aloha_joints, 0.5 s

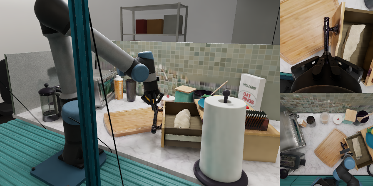R joints -220 -97 133 -136 -95 -62, 381 -172 137, 6 -17 -98, 36 -91 18, 1. Camera -510 -578 527, 83 46 -30, 49 -87 0
[-3.836, -1.687, 2.329, -2.375, -1.661, -1.076, 0.02]

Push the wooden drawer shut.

[-3.806, -1.750, 2.445, -2.444, -1.671, -1.048, 0.00]
